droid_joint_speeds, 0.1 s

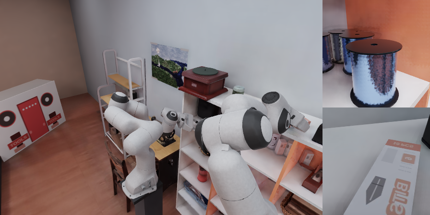R joints -67 -30 80 -128 9 165 74, 604 -148 332, 73 -19 -65, -25 -97 0, 36. L joints -75 -78 108 -144 7 171 139, 524 390 72, 63 -70 -33, -74 -67 0, 77. Camera -411 -365 842, 54 70 -47, 79 -61 0

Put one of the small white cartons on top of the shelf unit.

[0.00, 0.00, 0.00, 0.00, 0.00, 0.00, 0.00, 0.28, 0.00, 0.00, 0.00, 0.00, 0.00, 0.00, 0.00, 0.00]
